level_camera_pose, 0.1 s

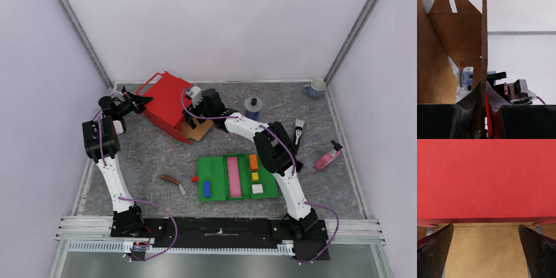R -103 877 632, -70 47 54, 62 0 79, 86. L -297 846 701, 74 0 67, 0 -100 -1, 2. Camera 970, -3 87 50, 100 4 0
R474719408430547554562500579086 L426711425574500567500400499002

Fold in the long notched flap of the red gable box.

R471723409427541555561501579086 L427712425575500566500400500000
